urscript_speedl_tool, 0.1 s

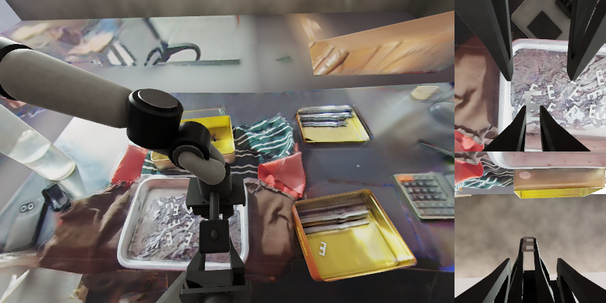R -30 380 60, -5 37 93, -100 -1 -5, 43. L -27 388 110, 2 96 -29, -100 1 -4, 12. Base. Camera 590, -2 81 58, 100 3 0

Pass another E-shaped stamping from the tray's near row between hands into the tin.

speedl(in_tool([0.000, 0.000, 0.000, 0.00, 0.00, 0.00]), a=5) # right
rq_move(131) # right
speedl(in_tool([0.000, 0.000, 0.000, 0.00, 0.00, 0.00]), a=5) # left
rq_move(229) # left
set_base([0.000, 0.000, 0.00])
